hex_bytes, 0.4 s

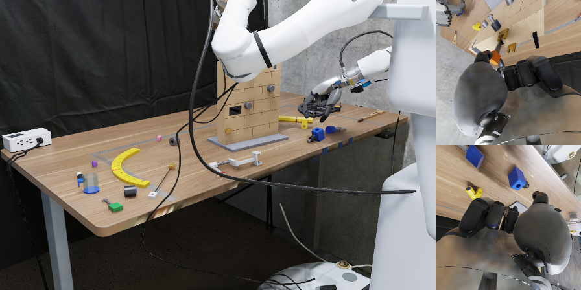R 345 406 1500, -7 100 -4, 62 1 -78, 51, tips -86 -134 225, -83 -196 226, -38 -138 130, -17 -140 127, 0 -149 119. L 92 149 1505, 47 87 16, -61 19 77, 19, tips -53 156 217, -55 186 219, -22 149 125, -2 151 121, 15 158 110. Camera 496, 0 32 95, 100 0 0

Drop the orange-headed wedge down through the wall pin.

8008008008008008007A680080080080080080080080080080080080080080080081F80F82E800800800FFF800800800800800800800800800800800800800800800
